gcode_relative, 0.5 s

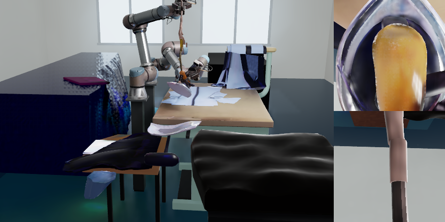R 363 -619 691, 6 -96 -27, 100 6 0, 12. L 383 -556 211, -43 -83 -35, 88 -47 1, 26. Camera 528 -3149 701, -10 96 -27, 99 10 0

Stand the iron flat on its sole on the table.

T1 G91 G1 X-8.7 Y-7.6 Z-60.0 A0.0 B0.0 C0.0 S0.3
T2 G91 G1 X-4.1 Y-14.5 Z-34.0 A13.4 B-6.5 C-1.1 S0.0
